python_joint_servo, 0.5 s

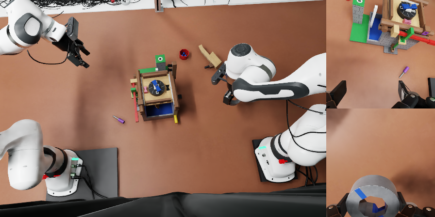R joints 50 -19 -11 -158 -7 128 -3, 251 -332 151, -14 -16 -98, 74 -67 0, 81. L joints -83 -25 71 -133 -10 120 70, 433 351 275, -20 -50 -84, -95 -10 28, 88. Camera -165 28 1171, 35 -1 -94, -6 -100 -1
right.servo_j([0.877, -0.326, -0.197, -2.764, -0.124, 2.236, -0.054])
right.gripper.move(0.081)
left.servo_j([-1.455, -0.438, 1.239, -2.319, -0.172, 2.098, 1.230])
left.gripper.move(0.088)

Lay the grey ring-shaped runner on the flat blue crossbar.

right.servo_j([0.936, -0.272, -0.108, -2.569, 0.010, 2.099, 0.205])
right.gripper.move(0.040)
